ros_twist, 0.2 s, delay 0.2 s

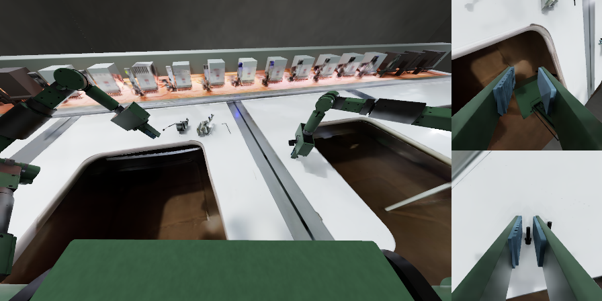R 587 -364 783, 0 0 -100, 95 -31 0, 14. L 605 334 901, 9 -50 -86, -23 -85 47, 31. Base. Head 0 46. Camera 138 -1 1283, 69 0 -72, 0 -100 0

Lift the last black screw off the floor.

right_twist: {linear: {x: -0.007, y: -0.010, z: 0.018}, angular: {x: -0.03, y: 0.03, z: 0.00}}
right_gripper: {position: 0.023}
left_twist: {linear: {x: 0.000, y: 0.002, z: 0.001}, angular: {x: 0.00, y: 0.00, z: 0.00}}
left_gripper: {position: 0.030}
cmd_vel: {linear: {x: 0.000, y: 0.000}, angular: {z: 0.00}}
head: {pan: 0.00, tilt: 0.00}
